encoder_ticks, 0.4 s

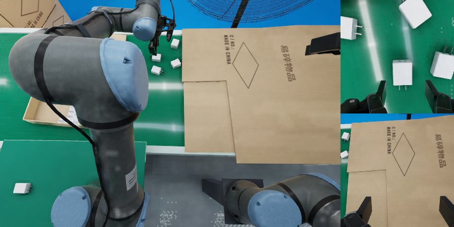R joints -73 -54 -112 -77 82 16, 370 -345 423, 48 -1 -88, -3 -100 -1, 87. L joints -95 -130 -82 -58 90 93, 691 91 16, -1 0 -100, -99 15 1, 54. Camera 109 4 760, 31 1 -95, 2 -100 -1
1217,1438,777,1169,2980,2229,87,972,565,1115,1390,3071,3109,54

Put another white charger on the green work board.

1217,1438,777,1169,2980,2229,87,974,517,1105,1448,3071,3099,54
